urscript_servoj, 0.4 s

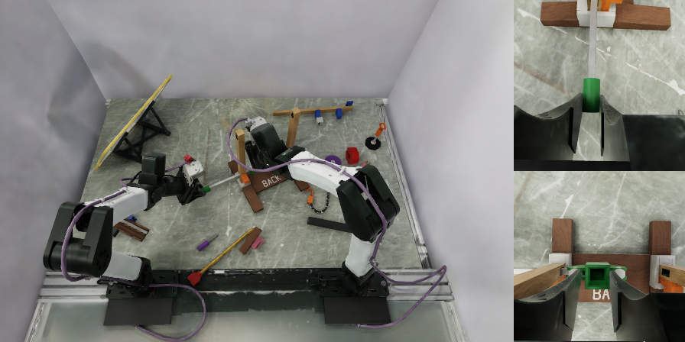R joints 39 104 70 -10 9 7, 380 -31 101, 65 32 -69, 46 -89 3, 35. L joints -10 82 32 2 44 36, 286 153 62, 37 -77 -52, -89 -45 3, 20. Camera -180 -11 963, 51 -2 -86, -1 -100 1
servoj([0.6753, 1.8105, 1.2175, -0.1825, 0.1571, 0.1156]) # right
rq_move(152) # right
servoj([-0.1676, 1.4322, 0.5539, 0.0400, 0.7764, 0.6231]) # left
rq_move(196) # left

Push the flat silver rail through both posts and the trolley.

rq_move(154) # right
servoj([-0.1897, 1.4523, 0.5834, 0.0294, 0.7579, 0.6058]) # left
rq_move(255) # left
